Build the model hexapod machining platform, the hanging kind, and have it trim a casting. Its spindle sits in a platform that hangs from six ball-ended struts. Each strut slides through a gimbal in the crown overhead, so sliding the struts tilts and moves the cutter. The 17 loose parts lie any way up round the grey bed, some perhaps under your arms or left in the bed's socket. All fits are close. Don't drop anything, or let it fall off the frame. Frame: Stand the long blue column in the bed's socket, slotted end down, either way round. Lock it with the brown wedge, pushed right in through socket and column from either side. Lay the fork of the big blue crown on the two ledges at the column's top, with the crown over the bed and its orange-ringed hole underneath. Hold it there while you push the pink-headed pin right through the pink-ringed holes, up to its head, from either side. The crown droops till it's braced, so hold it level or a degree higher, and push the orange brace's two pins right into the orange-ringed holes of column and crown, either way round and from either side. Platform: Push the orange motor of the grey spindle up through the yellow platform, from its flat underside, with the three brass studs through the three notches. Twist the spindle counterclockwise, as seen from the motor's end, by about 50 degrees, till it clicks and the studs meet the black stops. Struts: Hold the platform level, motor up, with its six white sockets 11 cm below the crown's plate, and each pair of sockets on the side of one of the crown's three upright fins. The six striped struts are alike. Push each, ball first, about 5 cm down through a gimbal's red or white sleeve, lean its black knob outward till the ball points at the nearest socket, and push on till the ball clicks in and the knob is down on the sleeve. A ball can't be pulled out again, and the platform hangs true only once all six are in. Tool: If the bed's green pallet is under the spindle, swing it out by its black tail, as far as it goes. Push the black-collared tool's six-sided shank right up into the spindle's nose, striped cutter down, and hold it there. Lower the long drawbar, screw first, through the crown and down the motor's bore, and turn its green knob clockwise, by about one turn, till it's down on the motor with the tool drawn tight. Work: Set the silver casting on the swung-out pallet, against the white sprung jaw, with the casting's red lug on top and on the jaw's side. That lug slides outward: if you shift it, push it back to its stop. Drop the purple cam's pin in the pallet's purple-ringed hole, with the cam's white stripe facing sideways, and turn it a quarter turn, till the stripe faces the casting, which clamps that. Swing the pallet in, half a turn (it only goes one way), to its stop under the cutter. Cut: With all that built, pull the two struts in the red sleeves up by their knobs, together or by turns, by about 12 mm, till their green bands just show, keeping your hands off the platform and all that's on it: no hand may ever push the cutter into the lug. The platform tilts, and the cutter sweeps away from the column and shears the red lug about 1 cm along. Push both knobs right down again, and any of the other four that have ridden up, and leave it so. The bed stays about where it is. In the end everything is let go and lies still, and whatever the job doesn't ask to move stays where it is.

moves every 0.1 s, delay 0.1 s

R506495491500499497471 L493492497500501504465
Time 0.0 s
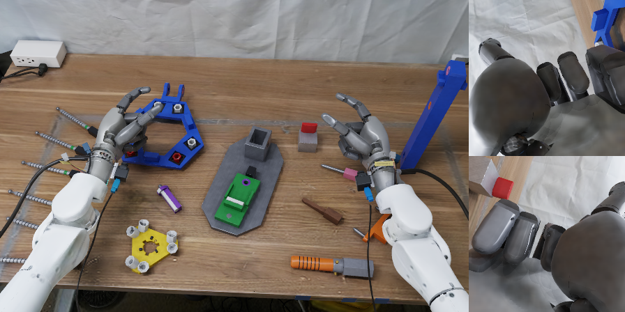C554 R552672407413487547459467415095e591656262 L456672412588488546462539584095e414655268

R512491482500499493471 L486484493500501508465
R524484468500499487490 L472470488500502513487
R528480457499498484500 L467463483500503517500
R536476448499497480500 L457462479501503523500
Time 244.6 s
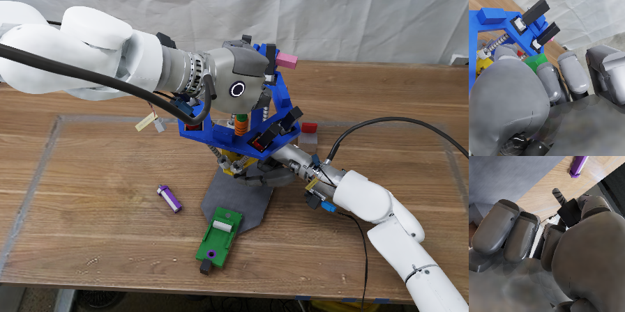C554 R503689377414549483519500402022e585656271 L502623376504548587600499496048e402539292

L506500493501479500500e513500514
L508500492500479499500
L507500494500478499500
L508500495501479499500
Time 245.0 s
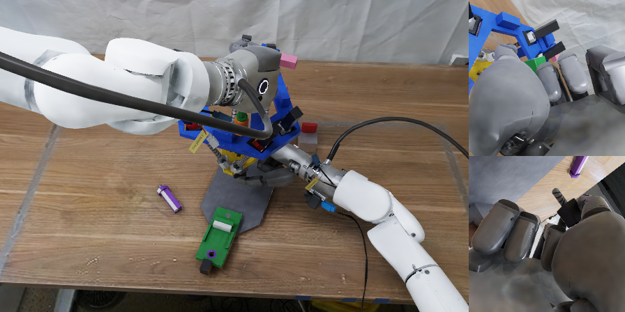C554 R503689377414549483519500402022e585656271 L501622376470548583594498535048e410538298

L508501495500479499500
L507501494500478499500
L508499497501478499500
L508499498500478499500
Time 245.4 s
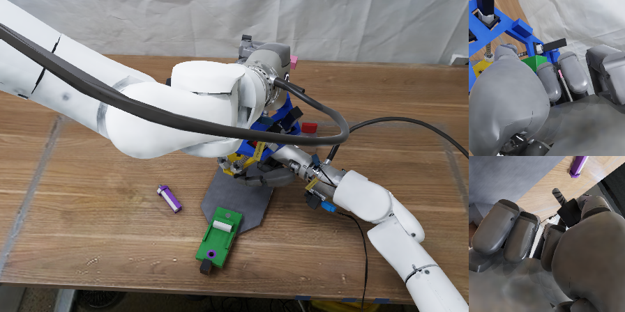C554 R503689377414549483519500402022e585656271 L501623375448547571580498561048e424537306

L507500499500477499500
L507499499501477499500
L507499499501477499500
L506499500500487499500e533499499
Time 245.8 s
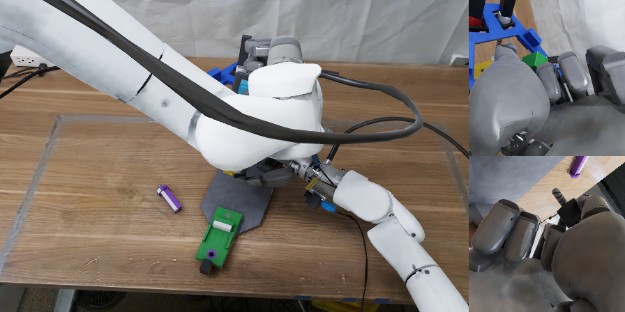C554 R503689377414549483519500402022e585656271 L501623374427547549555497584048e443539312

L505499501500497499500e513495496
L501496502501500500460
L499498501501500500460
L499499500501500500477
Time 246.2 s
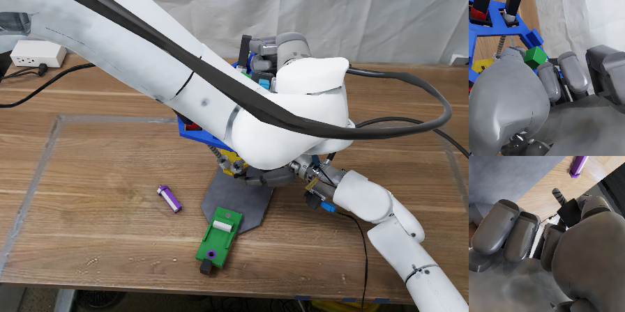C554 R503689377414549483519500402022e585656271 L503623374424548544549497587020e450539312

L499499500500500500484
L500499500500500500484
L500499500500500500484
hold
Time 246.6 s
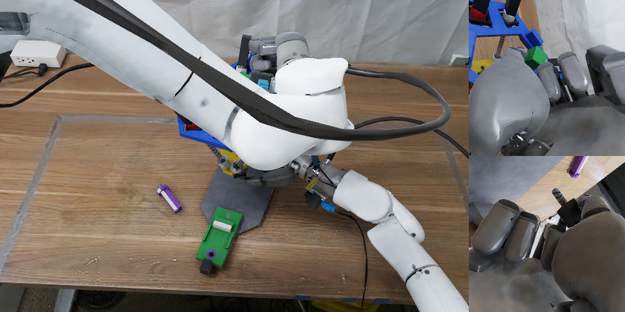C554 R503689377414549483519500402022e585656271 L503623374424548544549496587020e449538311

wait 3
L500500500500510500490
L500500500500520501490
L499500500500524501490
L498500500500524501490e456490484
L498500499500524500490e455491481
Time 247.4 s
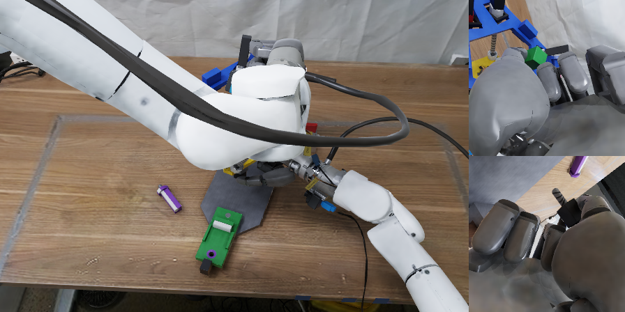C554 R503689377414548483519500402022e585656271 L504623374441548565573497568020e434536308

L497500499500524500490
L497500500500523501490
L496500501500523501490
L496500501499523500490
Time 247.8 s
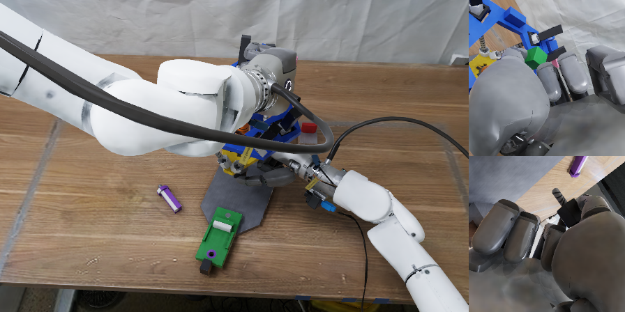C554 R503689377414548483519500402022e585656271 L504623374464547580591498542020e419534301

L495500501499523500490
L496500502500523500490
L496500502500522500490
L496500503499522500490
